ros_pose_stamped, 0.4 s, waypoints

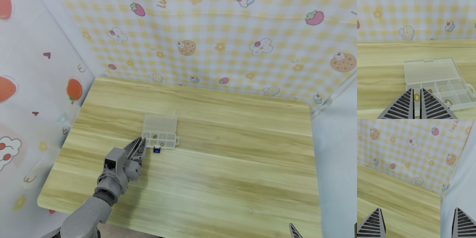R 370 -246 202, 94 3 -33, 13 -95 28, 118. L 585 257 59, 83 -12 -55, -15 -99 0, 11. Camera 391 56 707, 41 10 -91, 10 -99 -7
right_pose: {position: {x: 0.3699, y: -0.2455, z: 0.2025}, orientation: {x: 0.805, y: 0.137, z: 0.572, w: 0.078}}
right_gripper: {position: 0.1183}
left_pose: {position: {x: 0.5851, y: 0.2565, z: 0.0595}, orientation: {x: 0.878, y: -0.065, z: 0.473, w: 0.034}}
left_gripper: {position: 0.0105}

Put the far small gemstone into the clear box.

left_pose: {position: {x: 0.5868, y: 0.2587, z: 0.0355}, orientation: {x: 0.878, y: -0.065, z: 0.474, w: 0.035}}
left_gripper: {position: 0.0079}
